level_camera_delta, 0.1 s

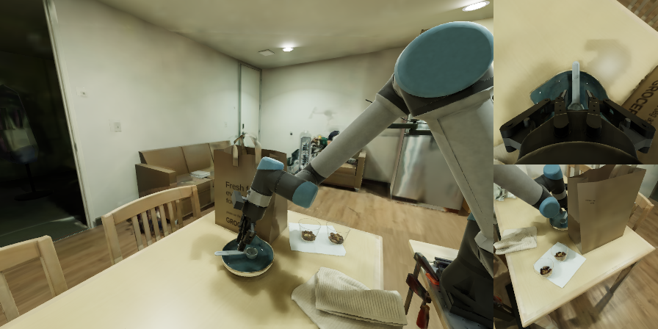R -16 411 577, -33 94 -5, -15 0 99, 38. Camera 485, 0 23 97, 100 -1 0

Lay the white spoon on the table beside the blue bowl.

R488521497500501500499
